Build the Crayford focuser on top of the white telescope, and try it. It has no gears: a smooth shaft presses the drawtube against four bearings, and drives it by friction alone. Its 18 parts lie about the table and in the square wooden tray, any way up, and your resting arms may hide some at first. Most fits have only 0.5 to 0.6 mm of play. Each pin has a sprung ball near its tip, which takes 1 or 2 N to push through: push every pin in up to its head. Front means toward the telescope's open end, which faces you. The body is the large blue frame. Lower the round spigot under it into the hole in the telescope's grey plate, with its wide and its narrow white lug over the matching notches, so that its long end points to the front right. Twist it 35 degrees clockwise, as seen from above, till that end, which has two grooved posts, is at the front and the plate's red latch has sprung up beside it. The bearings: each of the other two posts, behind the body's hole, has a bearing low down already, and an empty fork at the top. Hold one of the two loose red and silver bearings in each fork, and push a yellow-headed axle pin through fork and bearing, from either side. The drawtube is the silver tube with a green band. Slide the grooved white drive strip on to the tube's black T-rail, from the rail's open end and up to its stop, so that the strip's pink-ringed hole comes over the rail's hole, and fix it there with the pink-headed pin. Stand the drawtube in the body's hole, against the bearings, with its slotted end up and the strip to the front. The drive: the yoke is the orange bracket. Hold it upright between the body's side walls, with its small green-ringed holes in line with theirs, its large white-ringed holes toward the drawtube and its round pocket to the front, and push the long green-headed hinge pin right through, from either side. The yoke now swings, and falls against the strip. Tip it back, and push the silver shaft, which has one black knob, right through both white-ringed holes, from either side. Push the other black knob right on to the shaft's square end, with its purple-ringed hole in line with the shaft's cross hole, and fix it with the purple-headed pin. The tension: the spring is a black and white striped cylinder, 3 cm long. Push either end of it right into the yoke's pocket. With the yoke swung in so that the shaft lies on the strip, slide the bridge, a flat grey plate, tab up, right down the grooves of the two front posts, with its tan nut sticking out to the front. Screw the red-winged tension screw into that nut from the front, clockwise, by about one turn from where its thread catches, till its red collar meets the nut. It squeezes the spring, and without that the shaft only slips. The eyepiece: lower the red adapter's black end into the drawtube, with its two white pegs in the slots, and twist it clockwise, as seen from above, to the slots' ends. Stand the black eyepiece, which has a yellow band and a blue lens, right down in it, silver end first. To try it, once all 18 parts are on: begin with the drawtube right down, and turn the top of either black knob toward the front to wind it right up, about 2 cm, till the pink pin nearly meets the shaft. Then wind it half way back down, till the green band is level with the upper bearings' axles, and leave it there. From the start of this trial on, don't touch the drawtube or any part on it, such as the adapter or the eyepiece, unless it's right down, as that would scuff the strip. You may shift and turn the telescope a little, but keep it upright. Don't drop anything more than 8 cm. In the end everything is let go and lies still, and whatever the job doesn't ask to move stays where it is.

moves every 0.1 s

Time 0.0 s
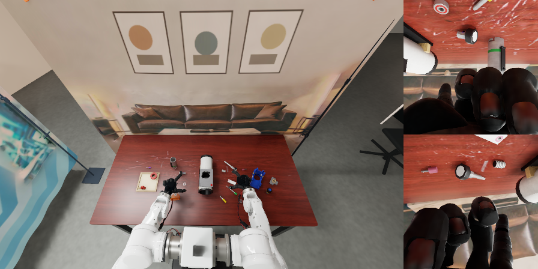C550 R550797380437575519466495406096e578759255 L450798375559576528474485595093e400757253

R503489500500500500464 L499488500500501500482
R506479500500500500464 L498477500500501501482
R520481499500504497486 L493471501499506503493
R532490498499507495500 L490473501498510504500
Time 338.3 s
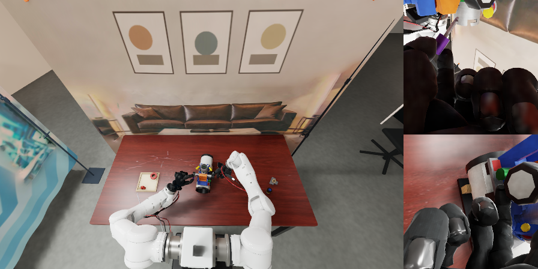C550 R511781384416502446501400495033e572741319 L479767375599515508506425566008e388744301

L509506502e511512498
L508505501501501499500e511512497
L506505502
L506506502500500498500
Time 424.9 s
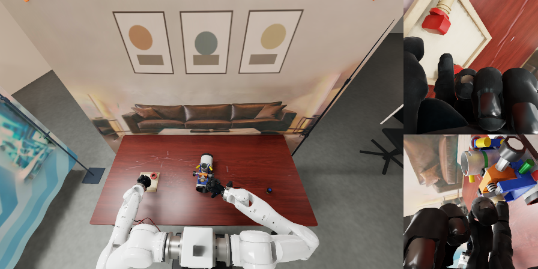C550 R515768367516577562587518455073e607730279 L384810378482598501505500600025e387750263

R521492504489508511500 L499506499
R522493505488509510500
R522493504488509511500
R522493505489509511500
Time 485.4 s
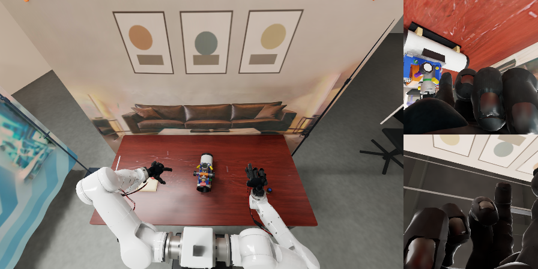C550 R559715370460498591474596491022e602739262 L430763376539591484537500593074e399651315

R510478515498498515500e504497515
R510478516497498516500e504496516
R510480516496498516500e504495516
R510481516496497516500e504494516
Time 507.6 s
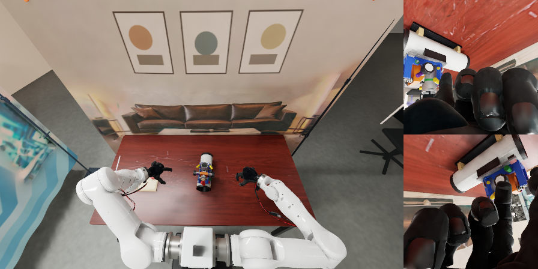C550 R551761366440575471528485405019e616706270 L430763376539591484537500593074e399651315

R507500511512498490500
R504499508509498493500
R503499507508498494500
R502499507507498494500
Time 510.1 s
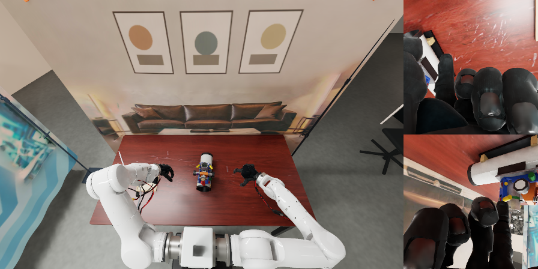C550 R555762372459590489531502405073e615708270 L442765372551577461494549587027e412645316

L514502499485491499500
L513503498484491498500
L512503499484492497500
L511503499484492497500
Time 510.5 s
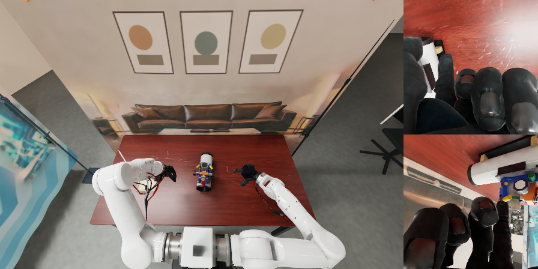C550 R555762372459590489531502405073e615708270 L447766371559564451485568572027e414647320

L511503499484491497500
L512503499483491497500e495514512
L511503499483492496500e494516513
L512503500484492495500
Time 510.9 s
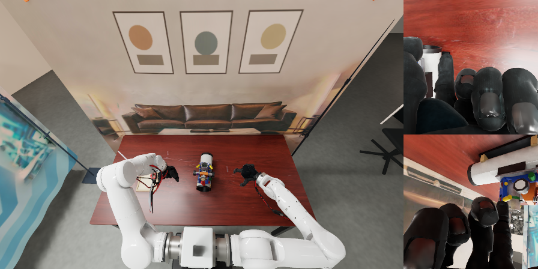C550 R555762372459590489531502405073e615708270 L452766369568549445481584551027e413652325

L510504499484492495500
L511504499483492495500
L510504499483492495500
L510504499483492495500
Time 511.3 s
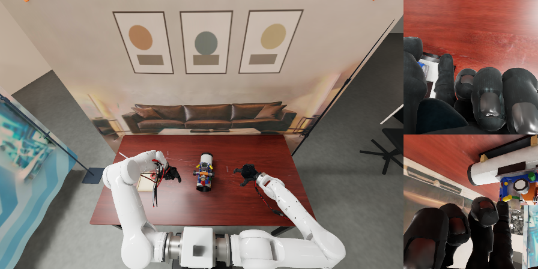C550 R555762372459590489531502405073e615708270 L456767368577530444482595526027e413659330

L509504498483492494500e492524512
L509505498484492493500e491526512
L510504499484492493500
L509505498483493493500
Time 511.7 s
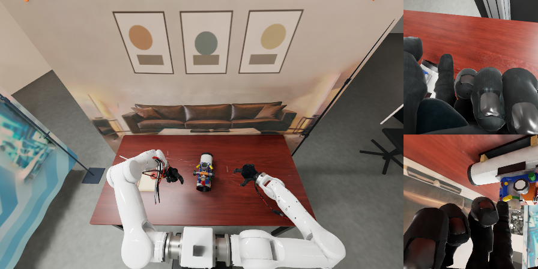C550 R555762372459590489531502405073e615708270 L460768367585510448489599501027e412668334

L506504500490496496500
L504505499491496497500
L506501499489495495500
L506503499490495495500
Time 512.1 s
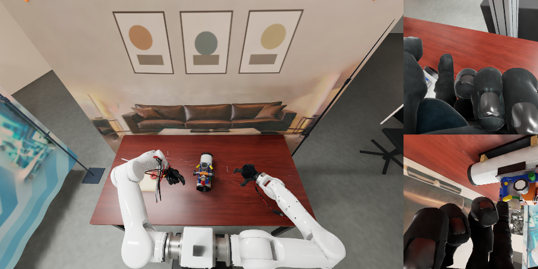C550 R555762372459590489531502405073e615708270 L462768367588498453495599486027e412675337

L506504499490495495500
L506503498488495495500
L505503498489495495500e493520503
L503503499494497497500e493513501
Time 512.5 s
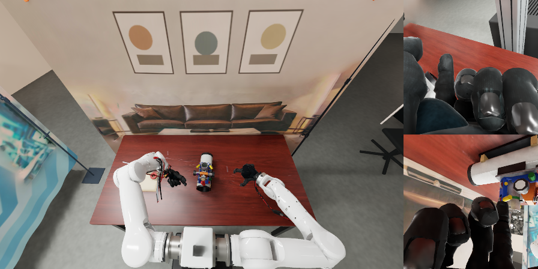C550 R555762372459590489531502405073e615708270 L465769366591486460502596472027e411681339

hold
hold
hold
hold
L504501499494497497500
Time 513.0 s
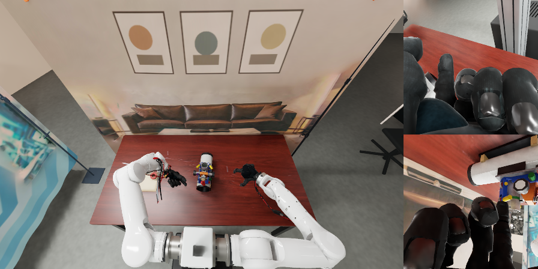C550 R555762372459590489531502405073e615708270 L465769366591484462504595470027e410683339

L508502498487493494500
L509504497484492492500
L508505497484492491500
L508505498484492491500
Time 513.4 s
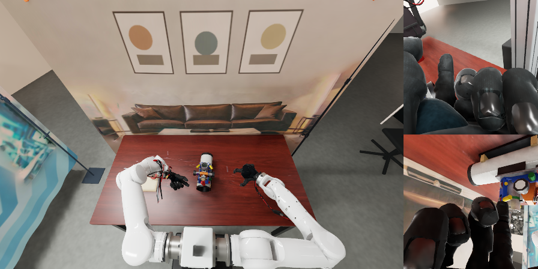C550 R555762372459590489531502405073e615708270 L469769366592467477518585451027e410692340

L508506497484492491500
L508506497484492491500
L508505496484492491500e491528496
L509505496485492491500e489528494
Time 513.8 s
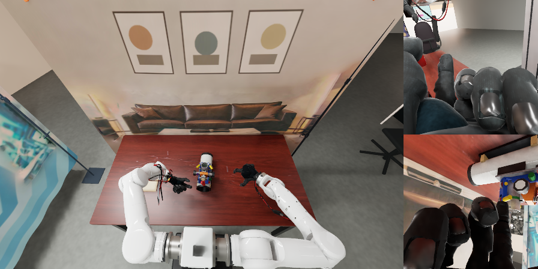C550 R555762372459590489531502405073e615708270 L472770365588453496534570437027e408702340

L508504498485491490500
L508504497485491489500
L508505496485491490500
L509505496485491490500
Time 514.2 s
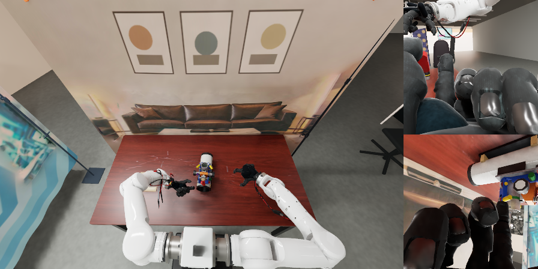C550 R555762372459590489531502405073e615708270 L476771365580443518551550430027e406711338

L509504496485491490500e489524489
L509504495485491490500e487525487
L507503497486489489500
L508504496486489489500
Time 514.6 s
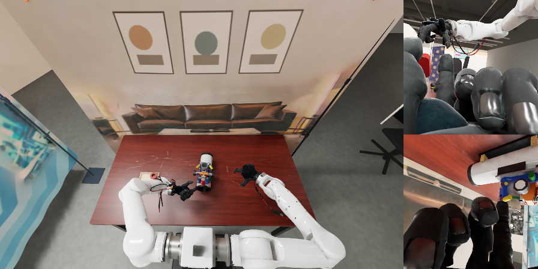C550 R555762372459590489531502405073e615708270 L479771364567438541567527431027e403719334

L509504495486490490500
L510504495486490490500
L509503495486490489500e492523484
L510504495487490489500e491525482
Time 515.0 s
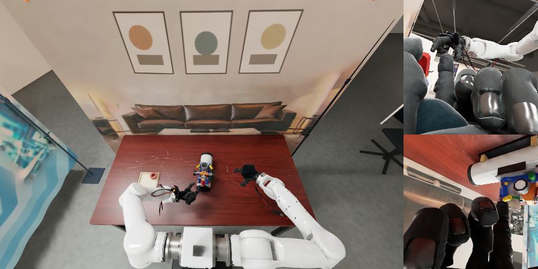C550 R555762372459590489531502405073e615708270 L483772363551439561578504438027e401727330

L508504497487488489500
L508504496487488490500
L510503494487489490500
L510503495487489489500
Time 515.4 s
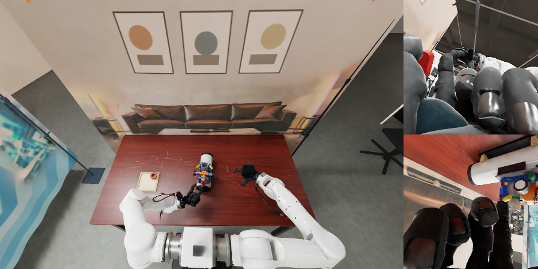C550 R555762372459590489531502405073e615708270 L485773363530446579587482454027e400734325

L512503495488489489500e501522484
L512502495488489490500e502523482
L510502496487487490500
L509503496488487490500
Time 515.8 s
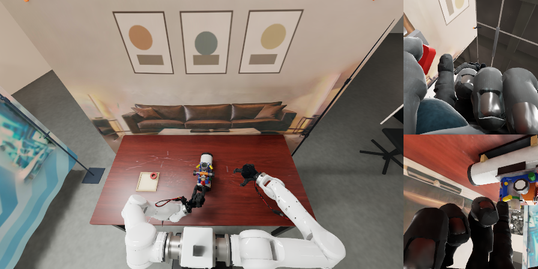C550 R555762372459590489531502405073e615708270 L489774363508458590590465475027e401742319

L512502496490489490500
L510501496493493493500e505517486
L509501498496496496500e502514486
L505503501496496497500
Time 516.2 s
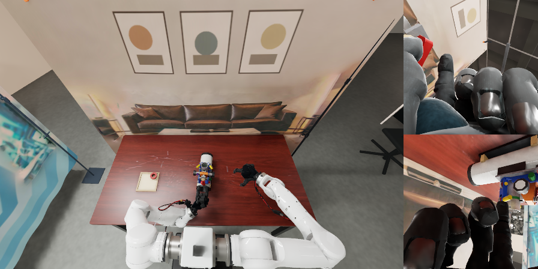C550 R555762372459590489531502405073e615708270 L492775363496466594589455487027e404747315

L505503503496496498500
L508502501497497498500
L506500500e503507493
L503500499e500505493
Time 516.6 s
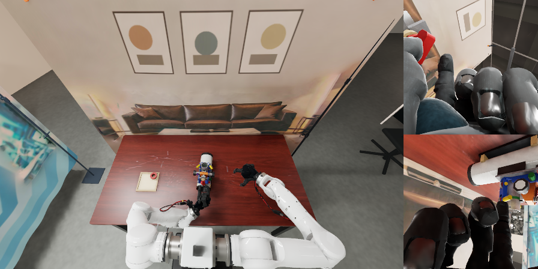C550 R555762372459590489531502405073e615708270 L494775363492469595588453492027e406750314

hold
hold
hold
hold
L502501505500500497500
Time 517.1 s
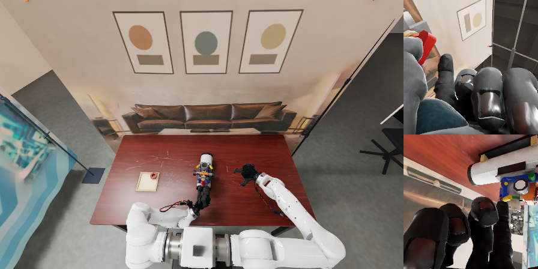C550 R555762372459590489531502405073e615708270 L493775363492469595588453492027e406750313

L503503510500499495500
L504502507500498496500
L504501505500499497500e508509492
L503502506500499496500e507510490
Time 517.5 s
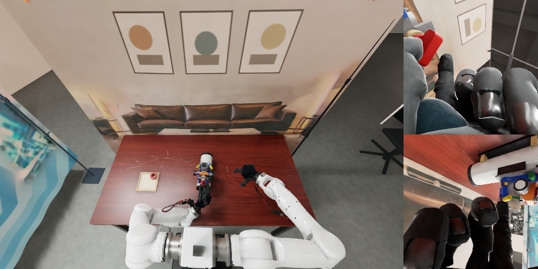C550 R555762372459590489531502405073e615708270 L494776366489470595585448493027e409753312

L501502506
L502502504
L503501505
L502501505
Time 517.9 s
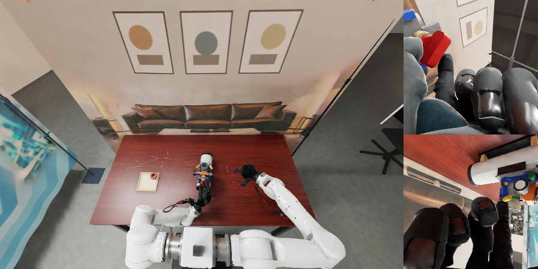C550 R555762372459590489531502405073e615708270 L495777368488470595584447494027e410754310

L502500505e501504495
L502500507e501504495
L500501505
hold
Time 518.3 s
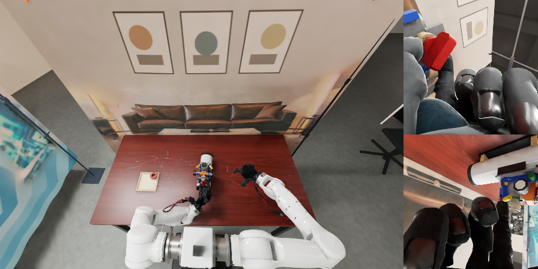C550 R555762372459590489531502405073e615708270 L495777370488470595584447494027e411755309

hold
hold
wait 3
L500500500500500500480
L500500500500500500480
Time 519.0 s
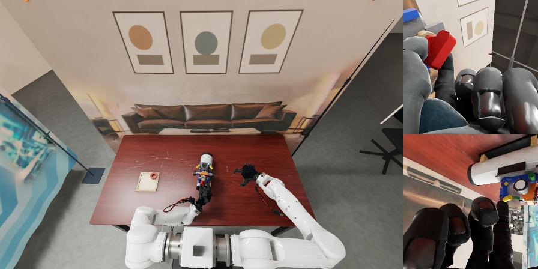C550 R555762372459590489531502405073e615708270 L495777370487470595584447494019e411755309

L500500499500500500490
L500500499500500500490
L500500500500500500490
L500500500
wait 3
L500501500501502502490
L499501500501504505490
L499501501501503511490
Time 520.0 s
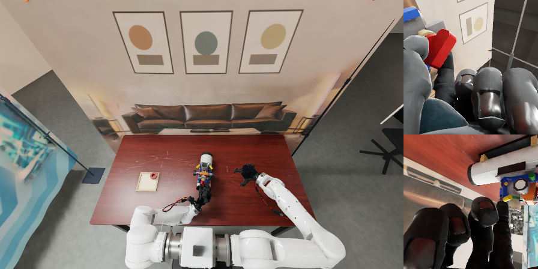C550 R555762372459590489531502405073e615708270 L495778370491469595587451492014e409754310

L498501501502501515495
L498500501502500517500
L498500501502500519500e476489495
L498499501502500520491e474489492
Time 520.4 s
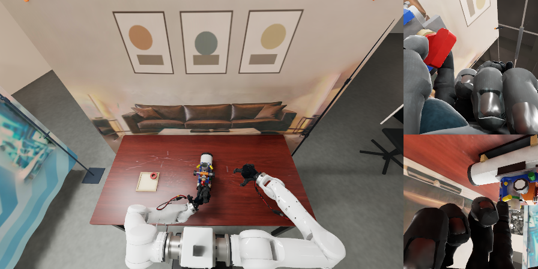C550 R555762372459590489531502405073e615708270 L495778371500465594596475490014e401749310

L496499501501500519491
L496499501501500519491
L496499501502500519491
L496498501502500519491
